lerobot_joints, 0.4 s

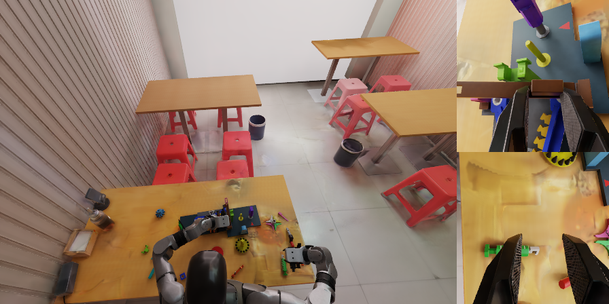R joints 56 -87 -37 16 46 -46 76, 148 -302 132, 24 58 -77, 97 -8 24, 31. L joints -78 40 -66 -2 -36 35 -24, 338 -60 108, 35 -69 -63, -91 -8 -42, 23. Camera -74 -67 1085, 67 -2 -74, -6 -100 -3
{"right_j1.pos": 56.4, "right_j2.pos": -87.3, "right_j3.pos": -37.3, "right_j4.pos": 15.9, "right_j5.pos": 46.0, "right_j6.pos": -45.5, "right_j7.pos": 76.5, "right_grip.pos": 38, "left_j1.pos": -77.8, "left_j2.pos": 39.9, "left_j3.pos": -66.2, "left_j4.pos": -1.7, "left_j5.pos": -35.8, "left_j6.pos": 34.6, "left_j7.pos": -23.6, "left_grip.pos": 29}

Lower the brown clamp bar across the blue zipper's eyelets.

{"right_j1.pos": 56.4, "right_j2.pos": -87.3, "right_j3.pos": -37.3, "right_j4.pos": 15.9, "right_j5.pos": 46.0, "right_j6.pos": -45.5, "right_j7.pos": 76.5, "right_grip.pos": 39, "left_j1.pos": -77.1, "left_j2.pos": 40.1, "left_j3.pos": -66.6, "left_j4.pos": -1.8, "left_j5.pos": -35.6, "left_j6.pos": 34.4, "left_j7.pos": -23.1, "left_grip.pos": 13}
